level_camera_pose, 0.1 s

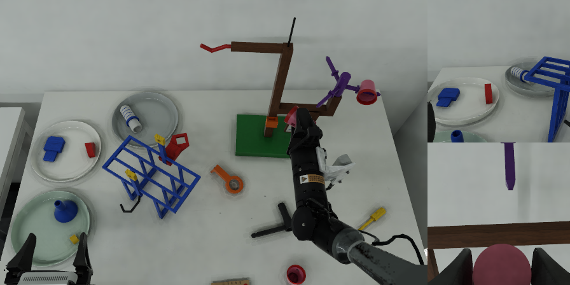R 176 658 429, -1 1 100, -5 100 -1, 37. L -294 713 195, -2 8 100, 100 2 2, 89. Camera 912, 0 87 50, 100 0 0
R544665357499501600495600499037 L427678299498508600600502502089

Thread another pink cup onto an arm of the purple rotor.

R547668359504500600498600500027
